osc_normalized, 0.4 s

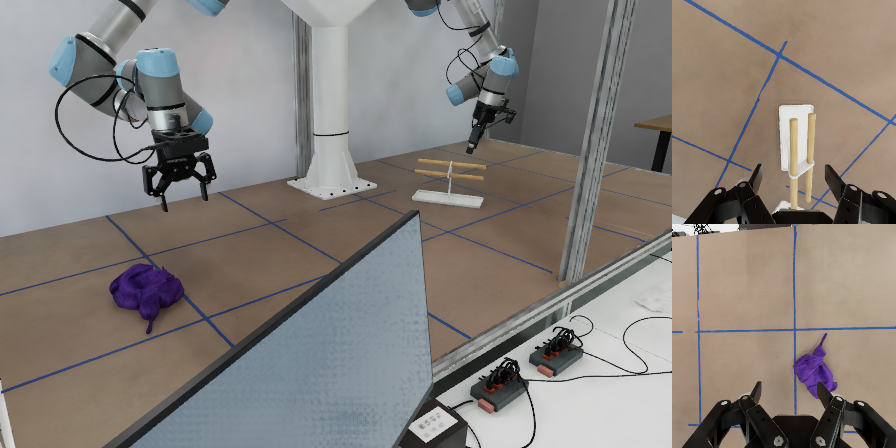R 497 -778 229, 1 7 -100, -3 -100 -7, 88. L 440 280 183, -21 -12 -97, 47 -88 1, 88. Camera 1514 -1150 599, -73 57 -37, 61 79 0

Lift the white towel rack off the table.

[0.000, 0.000, 0.000, 0.000, 0.000, 0.000, -1.00, -0.001, 0.000, -0.001, 0.010, 0.001, 0.007, -1.00]
